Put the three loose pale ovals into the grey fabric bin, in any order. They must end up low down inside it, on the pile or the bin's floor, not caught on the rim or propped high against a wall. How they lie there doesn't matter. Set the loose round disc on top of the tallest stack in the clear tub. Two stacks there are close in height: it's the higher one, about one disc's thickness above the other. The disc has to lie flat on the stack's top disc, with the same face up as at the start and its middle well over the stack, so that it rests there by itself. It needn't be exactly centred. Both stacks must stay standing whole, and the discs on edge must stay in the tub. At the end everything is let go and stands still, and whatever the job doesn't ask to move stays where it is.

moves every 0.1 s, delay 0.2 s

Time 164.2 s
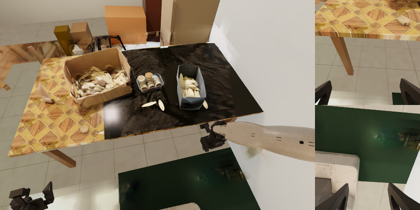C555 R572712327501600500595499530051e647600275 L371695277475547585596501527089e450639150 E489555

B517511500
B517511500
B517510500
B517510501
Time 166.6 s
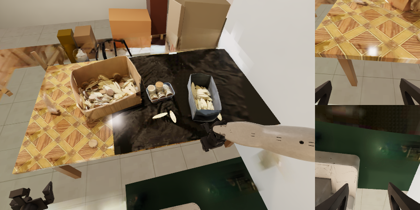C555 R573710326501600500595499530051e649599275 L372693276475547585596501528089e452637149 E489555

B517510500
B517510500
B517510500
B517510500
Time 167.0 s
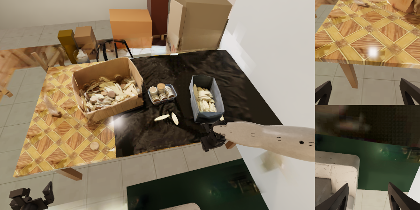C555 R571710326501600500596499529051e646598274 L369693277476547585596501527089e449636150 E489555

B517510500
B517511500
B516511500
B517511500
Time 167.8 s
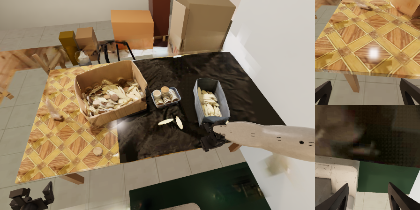C555 R566709326501600500595499530051e641597274 L365692275475547585596501528089e445636149 E489555

B517510500
B517510500
B517510500
B517510500
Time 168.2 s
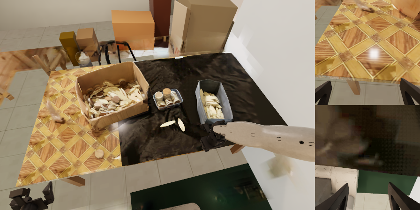C555 R569711328501600500596499529051e644599275 L367693279476547585596501527089e446637152 E489555

B517510500
B517510500
B517510500
B517510500
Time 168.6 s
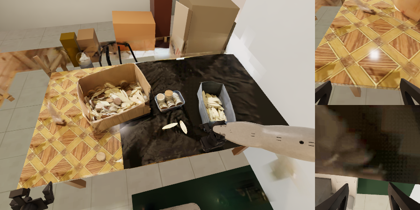C555 R572710324501600500596499529051e647598272 L370693275476547585596501527089e450636148 E489555

B517510500
B517511500
B517511500
B517511500
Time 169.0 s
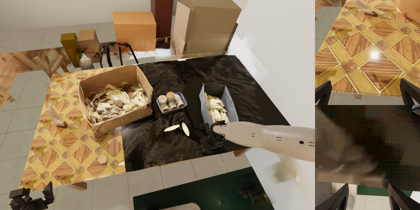C555 R572714325501600500596499529051e647602273 L371696277476547585596501527089e450640150 E489555

B517510500
B517510500
B517510500
B517510500
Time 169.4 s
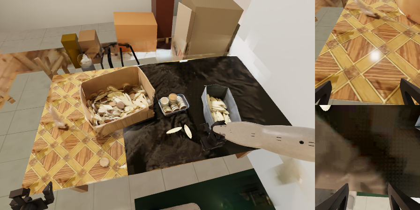C555 R570713328501600500595499530051e646601276 L369695278475547585596501527089e449639151 E489555

B517510500
B517510500
B517510500
B517510500
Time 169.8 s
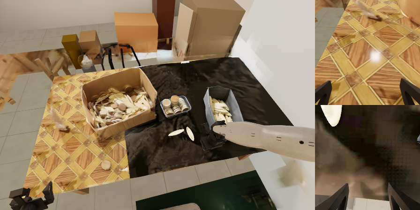C556 R575719325501600500595499530051e650607273 L374701274475547585596501528089e454645148 E489555

B517510500
B517510500
B517510500
B517511500
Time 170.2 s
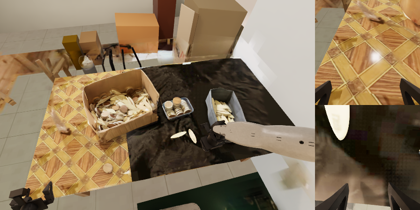C554 R570711328501600500596499529051e646599276 L369693279476547585596501527089e448637152 E489555

B516511500
B516511500
B517510500
B517510500
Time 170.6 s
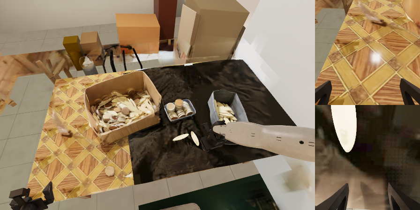C555 R571712326501600500596499529051e647600274 L370695278476547585596501527089e449639150 E489555

B517510500
B517510500
B517510500
B517510500
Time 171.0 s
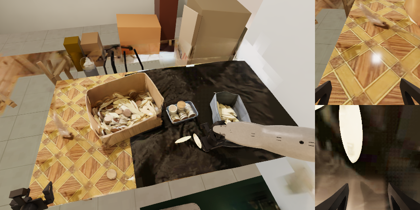C555 R571712326501600500596499530051e646600274 L369694277476547585596501527089e448638150 E489555

B517510500
B517510500
B517510500
B517510500
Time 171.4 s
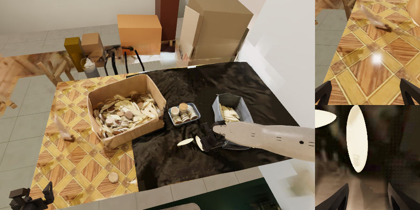C555 R571712326501600500596499529051e646600273 L370694277476547585596501527089e449638150 E489555

B517510500
B517510500
B517510500
B517511500
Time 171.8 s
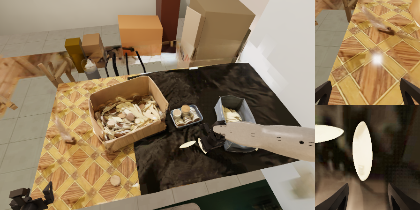C555 R570713329501600500596499529051e645601276 L369696281476547585596501526089e447640153 E489555

B517511500
B517511500
B513508500
B508505500
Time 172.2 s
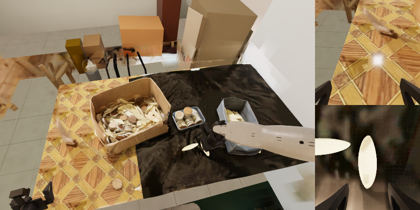C555 R573715325501600500596499529051e648603273 L371698277476547585596501527089e451642149 E489555

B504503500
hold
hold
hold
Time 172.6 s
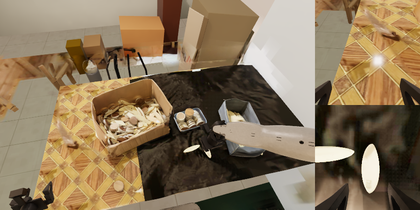C555 R575713325501600500595499530051e650601273 L374696275475547585596501527089e454640148 E489555

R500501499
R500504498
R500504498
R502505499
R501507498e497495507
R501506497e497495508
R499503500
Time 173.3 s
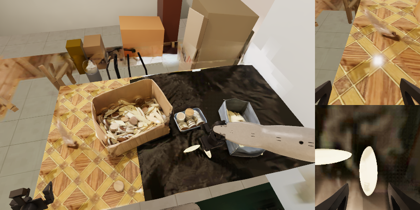C555 R576715325501600501595499530051e650601274 L374696275475547585596501527089e454640148 E489555

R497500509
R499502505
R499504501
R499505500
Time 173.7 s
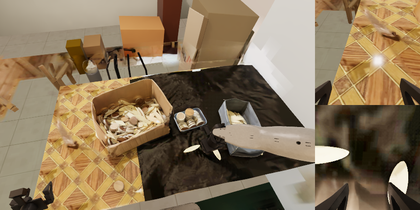C555 R576718324501600500595499530051e650601275 L374696275475547585596501527089e454640148 E489555

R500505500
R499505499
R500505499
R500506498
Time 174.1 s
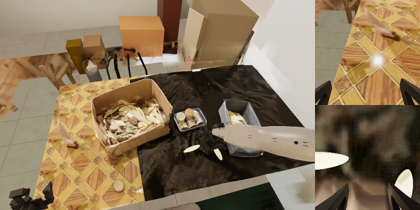C555 R576719325501600501595499530051e649602275 L374696275475547585596501527089e454640148 E489555

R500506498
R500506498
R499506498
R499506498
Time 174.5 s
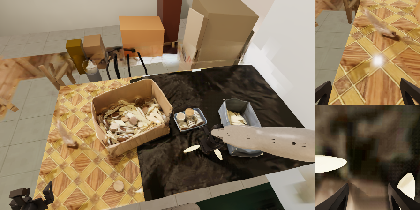C555 R576721325501600501595499530051e648603276 L374696275475547585596501527089e454640148 E489555

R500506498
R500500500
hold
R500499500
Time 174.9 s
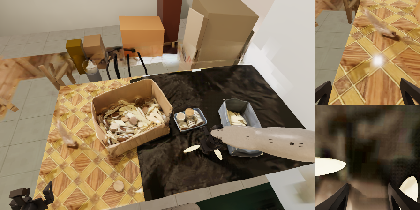C555 R576723325500600500595500530051e647603276 L374696275475547585596501527089e454640148 E489555

R500499499
hold
R504488498498500499500
R508478497495500499500
R515477495492500498500
R526479502493500497500
R526485501493500497500
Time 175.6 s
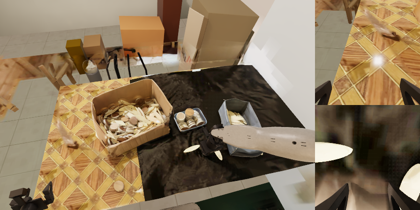C555 R576719321501600494595501531051e649602275 L374696275475547585596501527089e454640148 E489555

R521490498494501498500
R516494499495501498500
R512495499496500498500
R508499501497500499500e499493506
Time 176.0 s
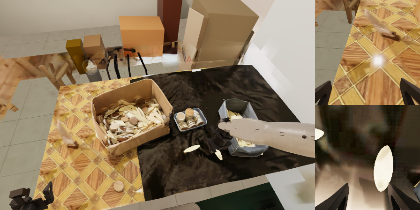C555 R586715321505599484595500530051e652597275 L374696275475547585596501527089e454640148 E489555

R505502500497500499500e497495507
R506503503497500498500
R502502504
R501504501497500500500
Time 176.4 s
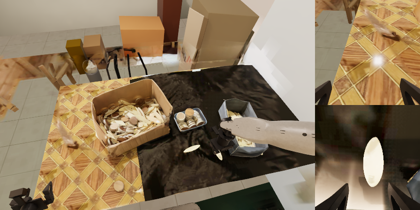C555 R590716320507598479595499530051e652596276 L374696275475547585596501527089e454640148 E489555

R502504499496500499500
R502502500
hold
hold
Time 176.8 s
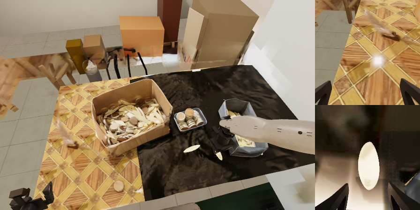C555 R591717321508597476596500529051e650597277 L374696275475547585596501527089e454640148 E489555

R500498500
R500498500
R499498500
R500498501
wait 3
R500502499501499500500
R500505497501498500500
R499504497
R499504498
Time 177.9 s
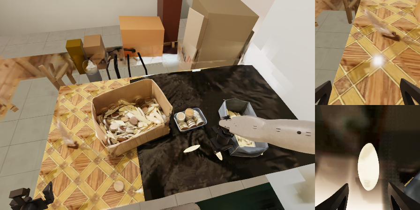C555 R591718321509597476595499531051e650598278 L374696275475547585596501527089e454640148 E489555

R500506498500499500500
R501506497
R501506497
R500507498
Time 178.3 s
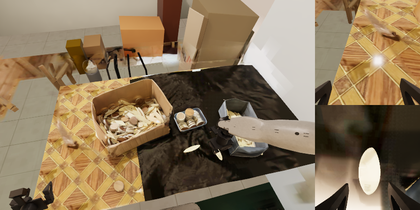C555 R591719321509597477595499532051e649598278 L374696275475547585596501527089e454640148 E489555

R500505498
R499504498
R500505498
R501506499
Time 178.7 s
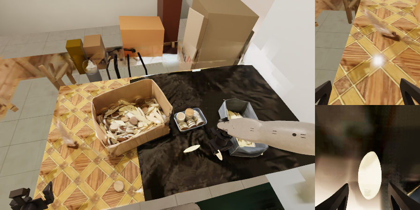C555 R591721321509597476595499533051e648599278 L374696275475547585596501527089e454640148 E489555

R500506498
R500506498
R500500500
R500500500500500500500
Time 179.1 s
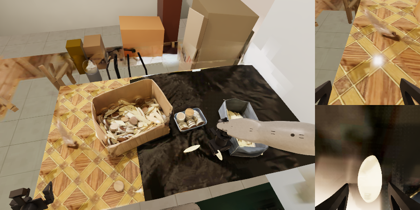C555 R591722321509597476595500533051e647600278 L374696275475547585596501527089e454640148 E489555

R499500499
hold
R500500499500500500460
R500500499500500500460
R501500499500500500462
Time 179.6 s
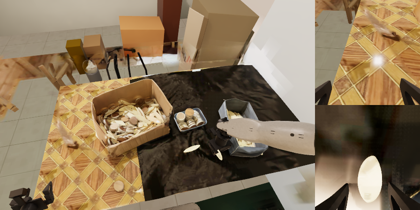C555 R590722321508597475594500533045e647600279 L374696275475547585596501527089e454640148 E489555

R502500499500500500472
R502499500500500499472
R502499500500500499472
R500485499
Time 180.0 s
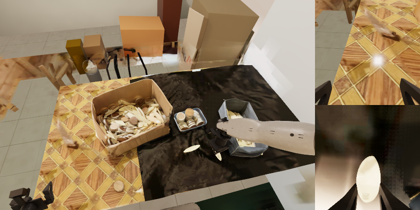C555 R590723321508597475594501533028e647600279 L374696275475547585596501527089e454640148 E489555

R499471500
R495462499
R499459506
R498458507
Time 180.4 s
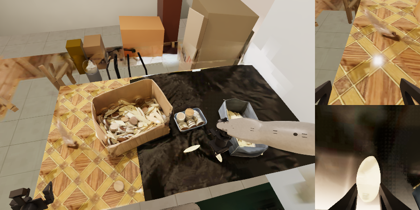C555 R589718318509596474594500533028e649598278 L374696275475547585596501527089e454640148 E489555

R496459504
R497460503
R498460503
R501459504502501501490
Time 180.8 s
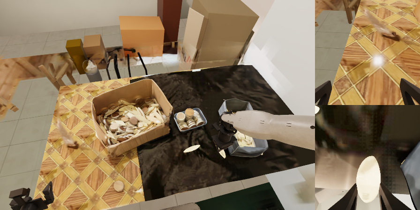C555 R589703319510596474594499533028e654591277 L374696275475547585596501527089e454640148 E489555

R502459506503503501490e514471497
R513468510506506501490e517472491
R523474516509509501490
R532482519508508501490
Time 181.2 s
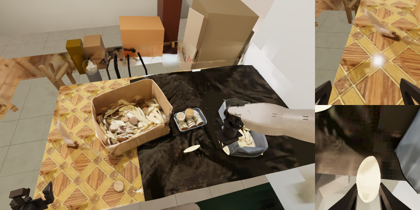C555 R590690320508597477595499531028e659583275 L374696275475547585596501527089e454640148 E489555

R535491517505506500490
R533495517504505500490
R532496517504504501490
R531496517503504501490
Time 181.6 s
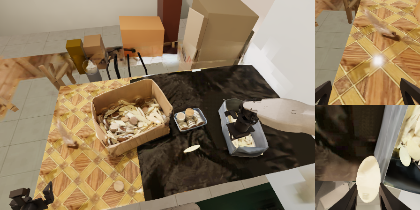C555 R602685327506599486598497521028e666576269 L374696275475547585596501527089e454640148 E489555

R531497517503505501490
R533500517504506500490
R532502517505507501490
R528511514506507501490
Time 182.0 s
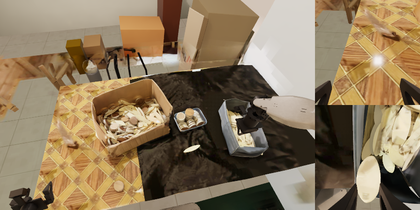C555 R613685334504600491599498515028e668574266 L374696275475547585596501527089e454640148 E489555

R526517512506508501490
R516526507503506501490
R510531503502504501490
R500532501e492519504
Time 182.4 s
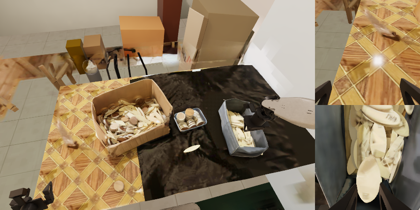C555 R625690340502600499600498505028e669574264 L374696275475547585596501527089e454640148 E489555

R494527498e492519503
R495524497
R498515495
R498510497
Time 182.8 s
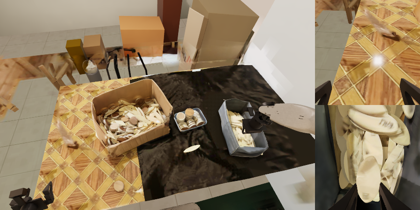C555 R627701342501600501600499502028e667580265 L374696275475547585596501527089e454640148 E489555

R498509501
R500508502
R496507500
R495506500
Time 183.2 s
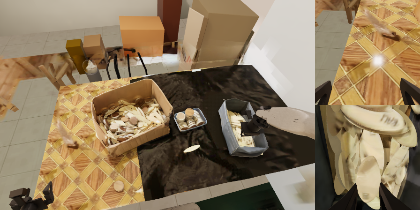C555 R628706341502600501600498502028e665583266 L374696275475547585596501527089e454640148 E489555

R497507500
R498506500
R498506500
R498503499500500501515
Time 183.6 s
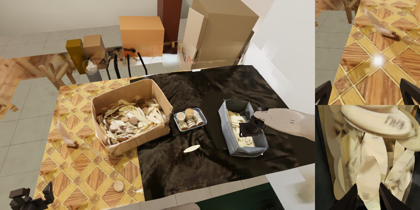C555 R627709341501600501600499502028e664584267 L374696275475547585596501527089e454640148 E489555

R497500500500500501515
R498498500500500500513
R499498500
R498498500
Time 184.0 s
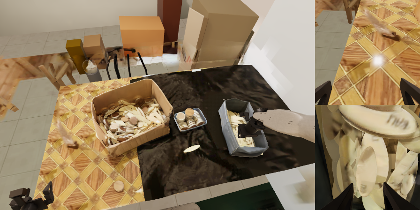C555 R627711341501600501600499502040e663585267 L374696275475547585596501527089e454640148 E489555

R498498500
R498498500
R499498500
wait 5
R500484500500500500509
R500470500501500501509
R500460502502500501505
R507457507503501500500
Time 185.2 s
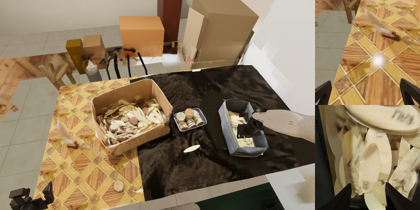C555 R625709339500600500600500503046e664584267 L374696275475547585596501527089e454640148 E489555

R508458506504500501500
R508461503505500501500
R518465501508500502500
R525468502511499503500
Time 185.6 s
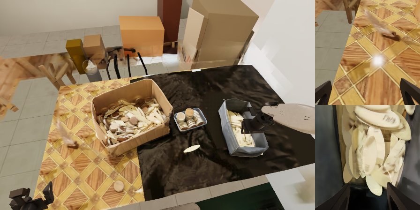C555 R626694340499600503600501503048e670576261 L374696275475547585596501527089e454640148 E489555

R536476501512499502500
R540484500513499502500
R541490499513499502500
R541496493511499502500
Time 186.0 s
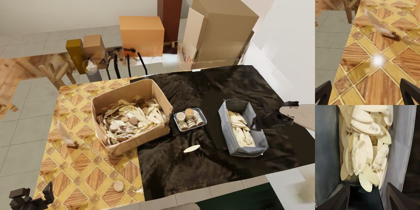C555 R634683342493598520600505506048e675566252 L374696275475547585596501527089e454640148 E489555

R541501491511499502500
R541503492513498502500
R538509487515498502500
R534515482516498501500
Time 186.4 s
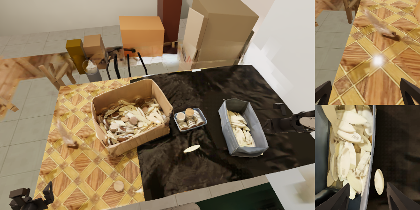C555 R648682341488592537599509510048e679560243 L374696275475547585596501527089e454640148 E489555

R525522477516498501500
R518525476515498501500
R510527477514498500500
R503529479514498500500
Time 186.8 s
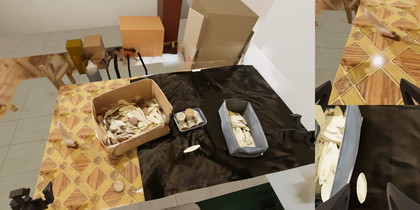C555 R660688334485580559599508515048e680558239 L374696275475547585596501527089e454640148 E489555

R497531480511498500500
R495534480508497499500
R492531485505497499500
R491526489502498498500e495524500
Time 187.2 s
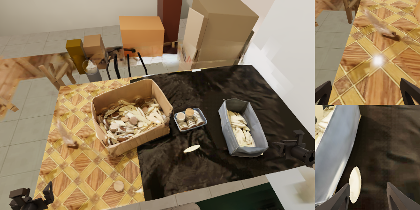C555 R662699326483567572598505518048e679564241 L374696275475547585596501527089e454640148 E489555

R491520492e496519496
R495514493e498514494
R499519486500499497500e497515494
R498523481499499497500e497515495
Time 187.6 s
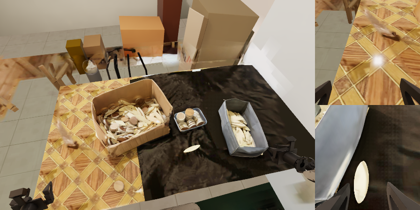C555 R658706325481564575598504521048e677572243 L374696275475547585596501527089e454640148 E489555

R496522483e496515497
R492517487
R495510493
R498505499501499499500
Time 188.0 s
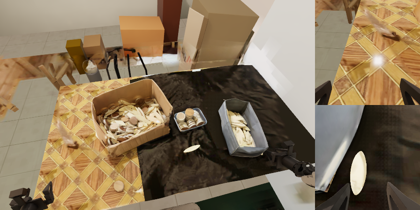C555 R658713320483565574598501521048e676576242 L374696275475547585596501527089e454640148 E489555

R499504501
R499505500
R500502501
R497501501
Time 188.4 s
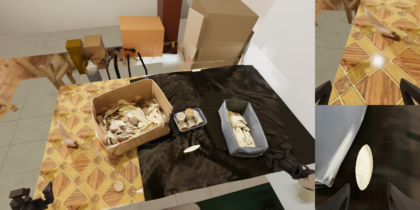C555 R657715319483565574598501522048e675578242 L374696275475547585596501527089e454640148 E489555

hold
hold
hold
hold
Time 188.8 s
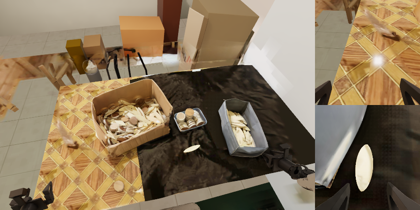C555 R656716319483564574598501522048e675579242 L374696275475547585596501527089e454640148 E489555

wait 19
R499500502500499499500
R497502504
R498501503
R496502503
R497502505500499500500
R498501505
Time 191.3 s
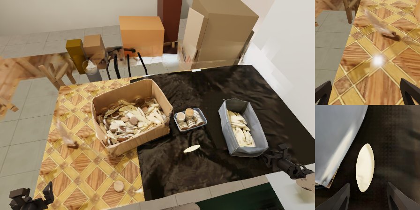C555 R656717320483565574597500523048e675580242 L374696275475547585596501527089e454640148 E489555

R498502504
R498504504
R498503503
R497503502
